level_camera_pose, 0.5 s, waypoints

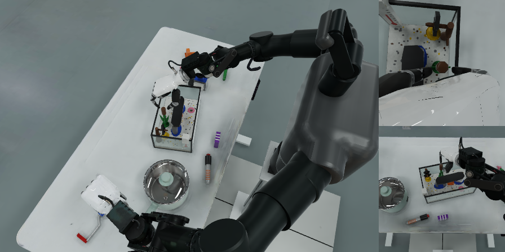R -100 861 592, -12 89 -44, -99 -8 10, 28, tips -30 99 192, -31 162 204, -32 117 142, -51 122 141, -69 129 139. L -240 801 258, -10 90 42, -76 -34 55, 45, tips 11 91 200, 12 165 210, 20 115 147, 38 118 146, 56 125 146. Camera 1002, 0 86 51, 100 0 0
R475715398488589456401492510028t500500500i500500500m500500500r500500500l500500500 L440700315490590542424466555045t500500500i500500500m500500500r500500500l500500500

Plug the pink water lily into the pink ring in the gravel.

R475706398488589456401491510035t500501500 L440700315490590542424466555049t500501500i500499500
